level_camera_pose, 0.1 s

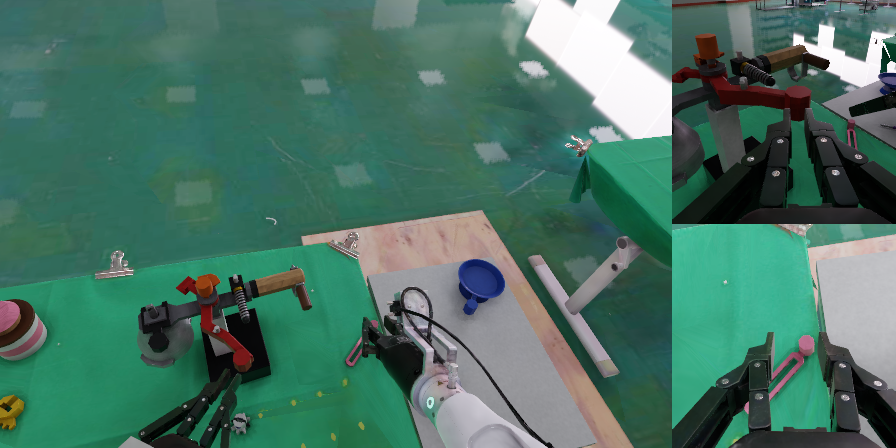R 128 694 364, -19 63 75, 98 12 15, 36. L -99 557 200, 37 12 92, 93 0 -38, 12. Camera 763, 6 75 65, 100 -7 0
R532673341481563575598512515036 L475639300537512592593500462012

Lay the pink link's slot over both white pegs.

R533676341486565575599506514036 L475639300538512592593500462011
